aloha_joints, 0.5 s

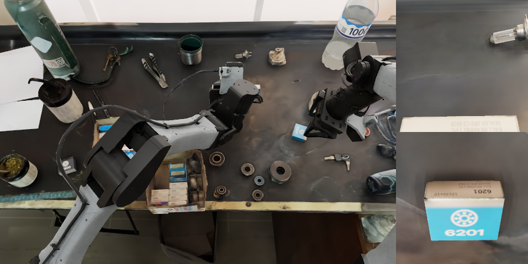R joints -2 110 81 -54 -19 109, 384 -270 67, 12 32 -94, -94 35 0, 64. L joints -45 142 98 18 -41 -18, 521 -56 64, 94 -1 -33, -1 -100 1, 35. Camera -3 0 708, 49 3 -87, 2 -100 -3
[-0.788, 2.482, 1.717, 0.309, -0.723, -0.323, 0.36, -0.042, 1.925, 1.418, -0.944, -0.336, 1.904, 0.65]

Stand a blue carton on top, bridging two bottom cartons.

[-0.788, 2.485, 1.709, 0.312, -0.722, -0.328, 0.68, -0.007, 1.988, 1.310, -0.767, -0.330, 1.937, 0.66]
